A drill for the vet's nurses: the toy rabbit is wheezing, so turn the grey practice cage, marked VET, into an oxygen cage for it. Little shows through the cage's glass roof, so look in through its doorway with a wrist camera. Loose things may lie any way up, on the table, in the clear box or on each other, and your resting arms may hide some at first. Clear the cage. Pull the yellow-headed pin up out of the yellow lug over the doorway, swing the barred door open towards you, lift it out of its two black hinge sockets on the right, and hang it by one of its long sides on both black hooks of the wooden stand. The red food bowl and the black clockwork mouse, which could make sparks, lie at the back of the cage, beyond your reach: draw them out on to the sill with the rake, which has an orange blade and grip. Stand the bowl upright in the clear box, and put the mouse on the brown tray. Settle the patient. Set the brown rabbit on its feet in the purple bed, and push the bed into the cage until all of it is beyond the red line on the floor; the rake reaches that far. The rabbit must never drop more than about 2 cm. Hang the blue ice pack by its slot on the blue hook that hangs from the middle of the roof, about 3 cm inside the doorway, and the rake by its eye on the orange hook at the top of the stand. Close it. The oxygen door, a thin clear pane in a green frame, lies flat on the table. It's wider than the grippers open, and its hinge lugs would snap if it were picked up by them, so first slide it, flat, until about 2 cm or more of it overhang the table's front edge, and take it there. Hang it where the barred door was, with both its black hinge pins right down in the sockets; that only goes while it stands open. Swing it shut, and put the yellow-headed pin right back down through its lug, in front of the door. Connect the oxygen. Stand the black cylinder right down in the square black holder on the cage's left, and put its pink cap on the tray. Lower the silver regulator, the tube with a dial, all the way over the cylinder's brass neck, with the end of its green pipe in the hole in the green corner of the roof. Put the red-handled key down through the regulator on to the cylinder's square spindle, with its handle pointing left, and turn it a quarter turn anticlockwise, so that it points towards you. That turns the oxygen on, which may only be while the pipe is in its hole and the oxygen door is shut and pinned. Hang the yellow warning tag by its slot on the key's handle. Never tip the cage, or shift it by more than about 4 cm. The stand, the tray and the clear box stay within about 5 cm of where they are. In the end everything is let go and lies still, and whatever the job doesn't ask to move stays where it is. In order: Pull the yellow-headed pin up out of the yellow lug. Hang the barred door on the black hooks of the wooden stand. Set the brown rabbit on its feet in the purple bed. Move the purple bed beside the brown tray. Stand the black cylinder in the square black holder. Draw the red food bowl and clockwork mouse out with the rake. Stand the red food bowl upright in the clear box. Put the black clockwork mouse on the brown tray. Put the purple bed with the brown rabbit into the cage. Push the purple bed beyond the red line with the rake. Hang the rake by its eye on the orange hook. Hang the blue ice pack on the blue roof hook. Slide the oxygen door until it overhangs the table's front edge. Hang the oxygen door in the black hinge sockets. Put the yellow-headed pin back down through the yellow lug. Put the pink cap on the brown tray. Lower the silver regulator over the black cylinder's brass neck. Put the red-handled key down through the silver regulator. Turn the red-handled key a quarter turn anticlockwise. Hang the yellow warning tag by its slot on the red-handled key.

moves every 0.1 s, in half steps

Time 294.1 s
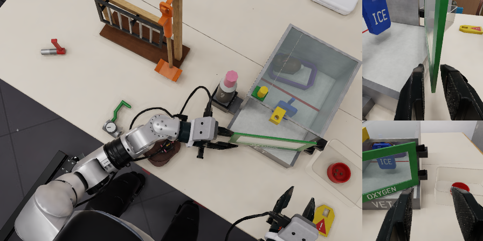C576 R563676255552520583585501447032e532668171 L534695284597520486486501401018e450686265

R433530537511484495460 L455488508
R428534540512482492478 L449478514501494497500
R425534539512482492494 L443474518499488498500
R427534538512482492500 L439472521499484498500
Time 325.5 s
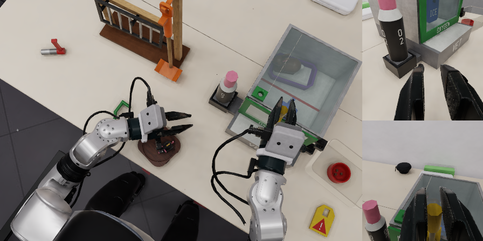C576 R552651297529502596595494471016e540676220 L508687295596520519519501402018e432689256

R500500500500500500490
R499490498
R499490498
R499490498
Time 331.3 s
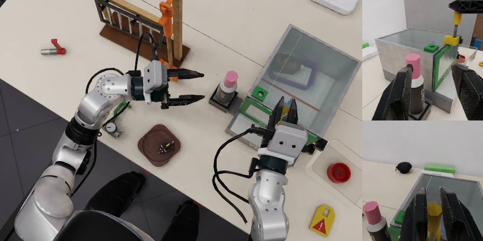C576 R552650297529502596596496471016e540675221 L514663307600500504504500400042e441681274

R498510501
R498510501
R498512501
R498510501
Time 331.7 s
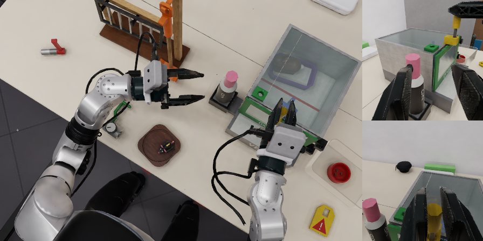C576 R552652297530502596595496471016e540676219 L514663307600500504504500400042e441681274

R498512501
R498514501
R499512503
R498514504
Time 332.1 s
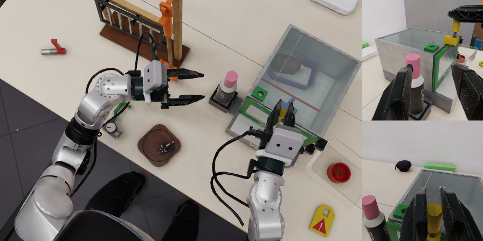C576 R552654297530502595595496470016e539678218 L514663307600500504504500400042e441681274

R497516502
R498512501
R498510501
R497514502
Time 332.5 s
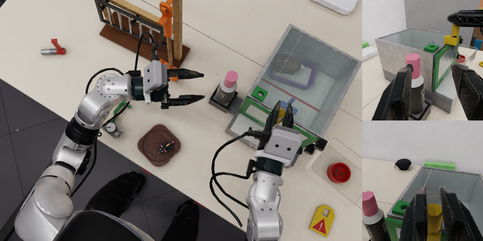C576 R552656297530502595595496470016e539679217 L514663307600500504504500400042e441681274

R497510502
R497506502
R497502502
hold
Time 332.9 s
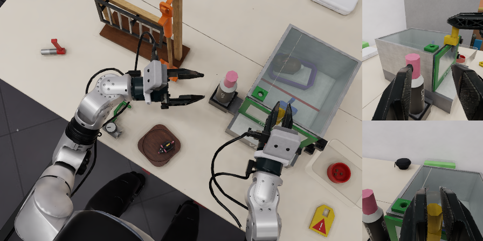C576 R552657297530502595595496470016e539679216 L514663307600500504504500400042e441681274

hold
hold
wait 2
R497500502500498500514
R498500501500498500513
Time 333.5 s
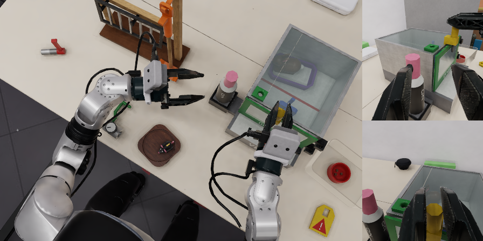C576 R552658297529502596596496471022e538679216 L514663307600500504504500400042e441681274

R498500501500500500510
hold
hold
R504498499
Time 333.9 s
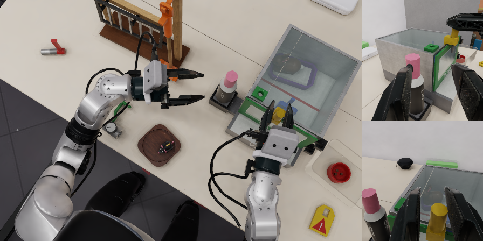C576 R551658298529502596596496471027e538679216 L514663307600500504504500400042e441681274

R503498498
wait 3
R498496482 L510508508498492511500
R491494465 L520516516496486519500
R489490454 L525520517496484524500
R486488457 L521522515497486521500
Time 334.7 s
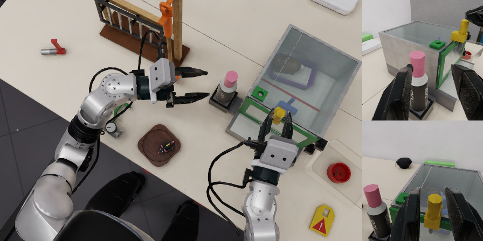C576 R550657292530501595595495470027e538680213 L516664309599509510511499401042e443679275

R490490463 L515520512498488518500
R492494469 L513516508498490516500
R494496476 L512510507500492512500
R496498486 L512510507500492512500
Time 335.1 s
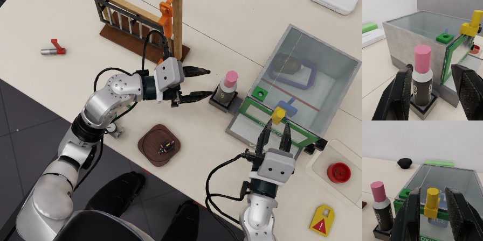C576 R549655287530501596595495471027e538681211 L518666310598516515515499401042e445678277

R498500494 L513510508499492513500
R501504497 L514512510499492513500
R502504499 L514514510497490514500
R502504499 L512516511497490514500
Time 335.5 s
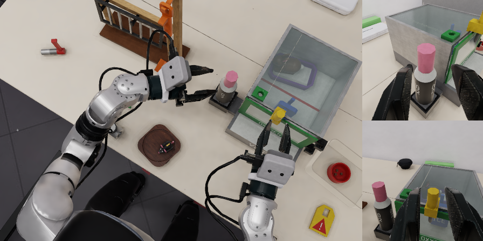C576 R548655287529500596595495471027e538681211 L520668312595523520520499402042e447677278

R502504499 L507510507499494510500
R502504499 L503508505501496504500
R502504499 L502506503
R502504499 L502504503
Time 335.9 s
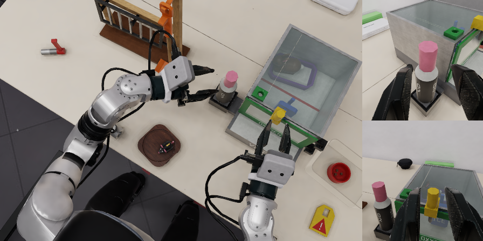C576 R548655287529500596596495471027e538681211 L520669312594525521522499402042e448676278

R502504499 L502502503
R502504499 L502502503
L502502503
L502502503
L502502503
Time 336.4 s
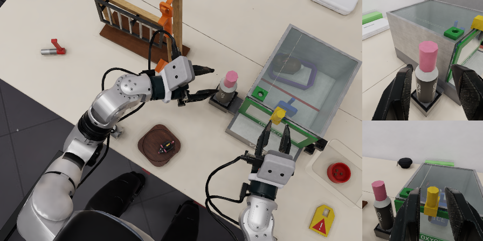C576 R548655287529501596596495471027e538681210 L520669312594525521522499402042e448676278

L502502503
hold
hold
hold
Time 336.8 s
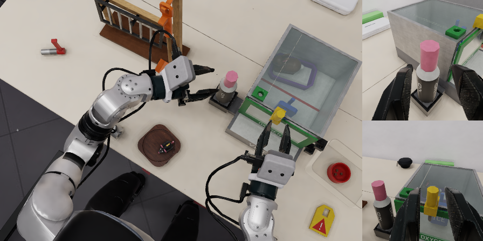C576 R548655287529501596596496471027e538681210 L521669312594526522523500403042e449676278

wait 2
L518504505
L535510510
L544514512
L542518513
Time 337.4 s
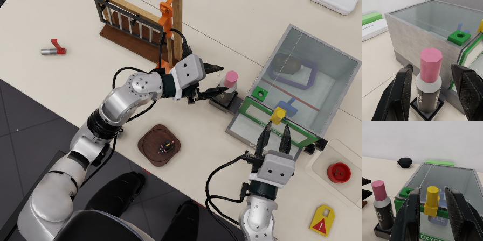C576 R548655287529501596595496471027e538681210 L527670314594525522522500403042e453675279

L535514510
L530512509
L518508505
L508504505
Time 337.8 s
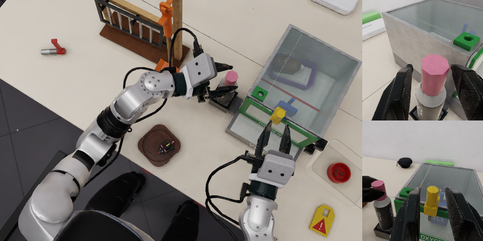C576 R548655287529501596595496471027e538681210 L531672315594526522523500403042e456674279

L503500501501500502460
L502498499500500500460
L500498500500500500472
L500498500500500500476
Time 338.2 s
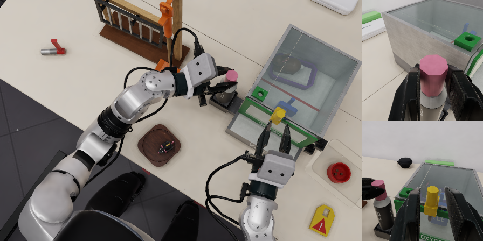C576 R548655287529501596595496471027e538681210 L531672315594526522523500403025e456674279

L500498500500500500476
L499498498500500500476
L499476498
L499454498
L499436498
L496432501
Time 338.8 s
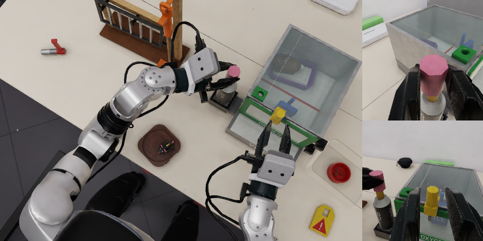C576 R548655287529501596595496471027e538681210 L532665316594526523523502403025e458671281

L497456499
L497480499
L496496498
L499494498
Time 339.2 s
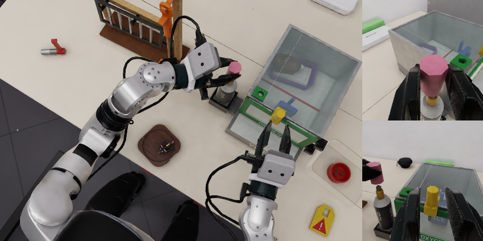C576 R548655287529501596595496471027e538681210 L531662316594527523523501403025e459668282

L499494498
L499494498
L499494498
L497494499
L499494498
L499494498
L499494498
L499494498
L499494498
L499496498
L499496498
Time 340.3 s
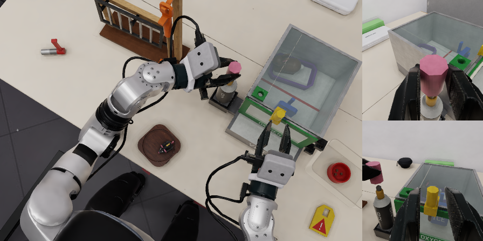C576 R548655287529501596595496471027e538681210 L531661316594526522523500403025e459668282

hold
hold
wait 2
L479508501502498499490
L460516505502496499490
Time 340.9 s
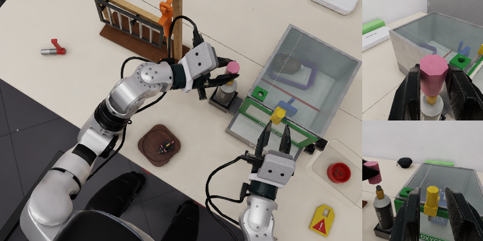C576 R548655287529501596595496471027e538681210 L529662316594526524524501403025e457669282

L446520504503494498490
L445518503503494498490
L441526493505496497490
L437536488503496498490
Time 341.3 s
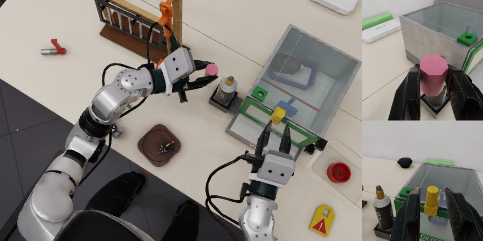C576 R548655287529501596595496471027e538681210 L519668316593526528528502404025e449675279

L439538483505496497490
L443534475506498498490
L446536468
L448538467
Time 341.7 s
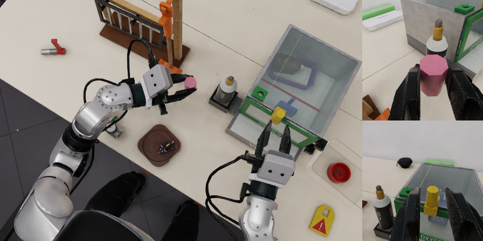C576 R548655287529501596595496471027e538681210 L508676312592526530530503405025e438682271

L449534459504502499490
L448532453
L450528449503504501490
L453530447502506499490
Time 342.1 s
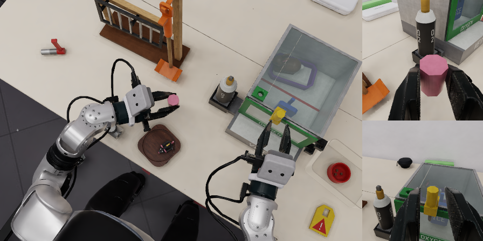C576 R548655287529501596595496471027e538681210 L499683304592526529529504404025e429686261

L456530443502506499490
L457532442500506500490
L462532441500506500490
L466536441499506498490
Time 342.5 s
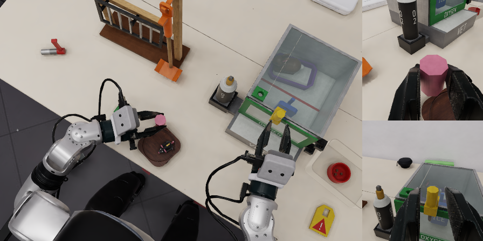C576 R548655287529501596595496471027e538681210 L491689294593526525525502403025e421686249

L468538444499506498490
L481526460
L486528468
L487536473498502501490
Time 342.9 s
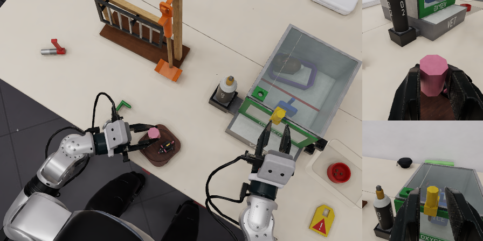C576 R548655287529501596595496471027e538681210 L488692288594524523523502403025e417684240

L485542469
L487536473497504502490
L489532476
L492524484
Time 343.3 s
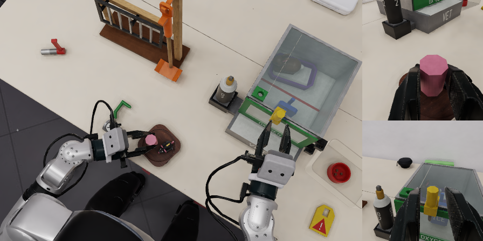C576 R548655287529501596595496471027e538681210 L486696285595524522522503402025e417684236

L494524487
L495526489
L495530489494500502490
L495532489495500503490
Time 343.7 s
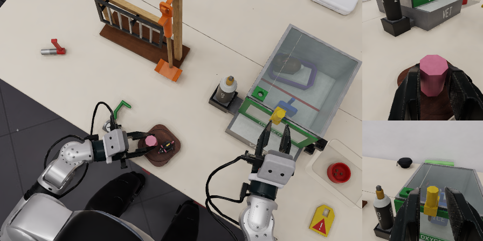C576 R548655287529501596595496471027e538681210 L486699285595524522522502402025e417684236

L495530489495500503490
L497522488
L497516488
L497514488497500502514
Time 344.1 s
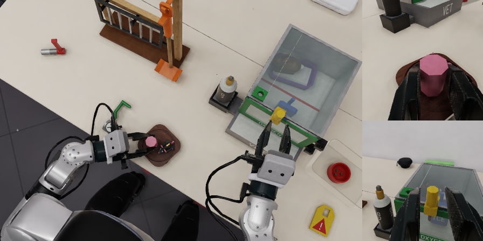C576 R548655287529501596595496471027e538681210 L486700285595524522522502402025e417684236

L497512488497500502513
L495514489495500503511
L495514489495500503500
L495514489495500503500
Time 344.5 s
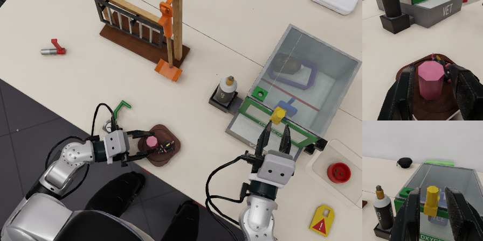C576 R548655287529501596595496471027e538681210 L486700285595524522522503402036e417684236

L495514489494500502500
L495514489495500503500
L495514489495500503500
L495512489
L495512489
L495512489
L495512489
L495512489
L495512489
L495512489
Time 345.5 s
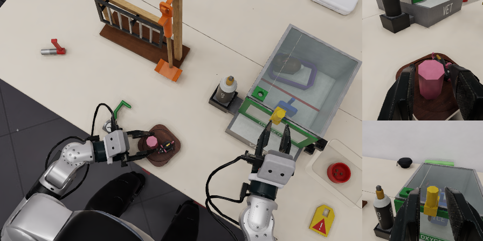C576 R548655287529501596595496471027e538681210 L486701285595524522522502402036e417684235

L495512489
L498508489
L500504493
hold
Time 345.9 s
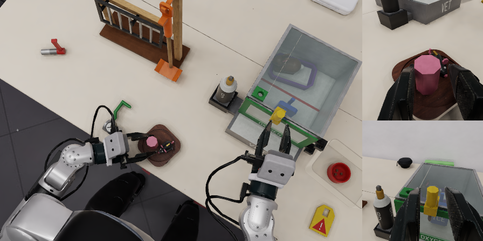C576 R548655287529501596595496471027e538681210 L486702283594525521522501402036e417683234

hold
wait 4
L473494499
L448488498
L422464494493494500489
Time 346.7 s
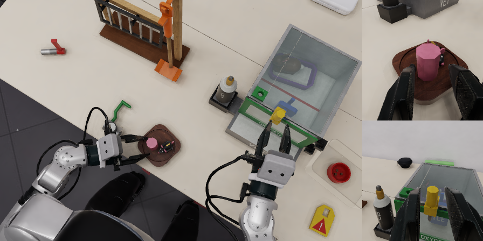C576 R548655287529501596595496471027e538681210 L480702282594528521522500402034e414681232

L415444491487488499489
L420426490477480501493
L429418494471474503500
L437420496467472505500
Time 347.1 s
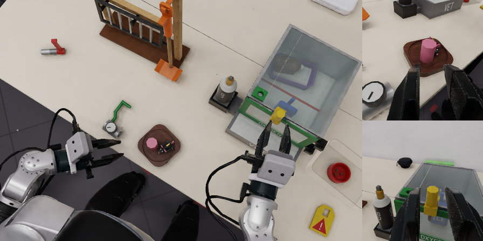C576 R548655287529501596595496471027e538681210 L467693280591532526531488406026e407672225

L440430499467472505500
L447452513467472505500
L451470527466470506500e469444518
L460502545464468504500e471464543
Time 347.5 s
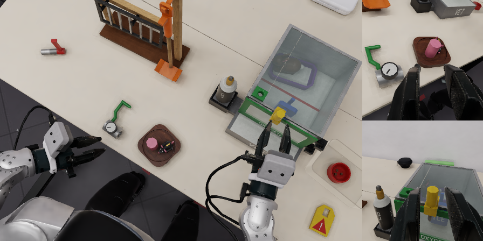C576 R548655287529501596595496471027e538681210 L458685281584544533548470418026e402661226

L466524561463466505500
L475542571466468503500
L481552565469472504500
L483552559473474503500
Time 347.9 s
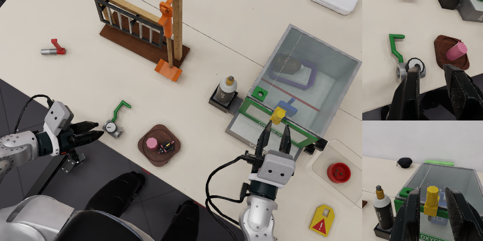C576 R548655287529501596595496471027e538681210 L455691292577552537561458432026e399661237

L485536539481482503500
L487530532485486503500
L490526533487488502500
L492522536488488500500
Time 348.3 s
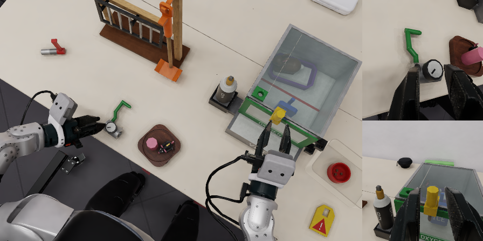C576 R548655287529501596595496471027e538681210 L454697297574557537566453441026e400663243

L490514525491490501500
L490512521494490502500
L491508520494492502500
L494508523496492501500
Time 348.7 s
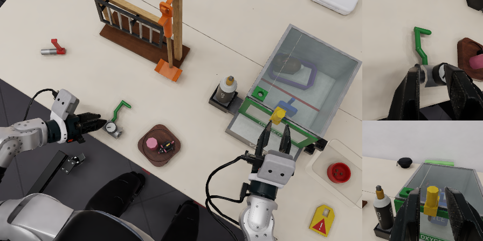C576 R548655287529501596595496471027e538681210 L454700299572559537568451445026e400664246

L493508522496492501500
L493508522496492501500
L491506523496492501500
L493504522496494501500
